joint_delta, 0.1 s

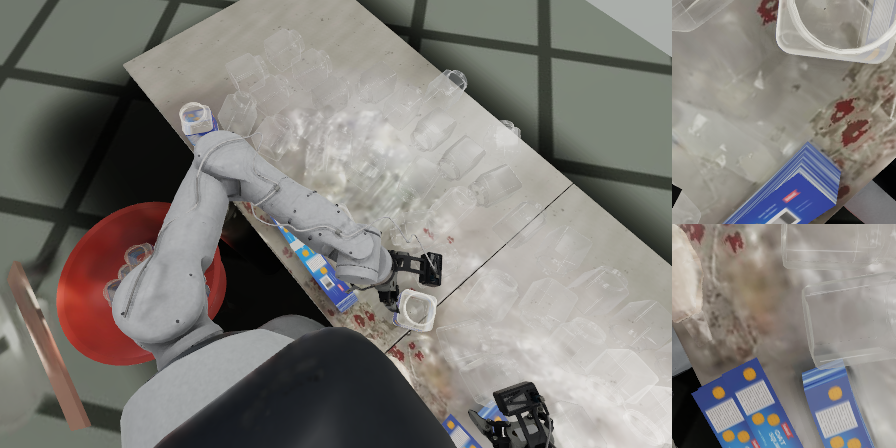R joints -26 -1 30 -120 -7 -35 52, 352 -257 229, 23 53 -81, 92 -39 0, 120. L joints 10 -46 -5 -121 14 28 -60, 372 50 182, 31 -34 -89, -73 -68 1, 119. Camera 169 42 997, 21 26 -94, 77 -64 0

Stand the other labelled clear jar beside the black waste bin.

R496552493531495443469501 L481389505590501449488501
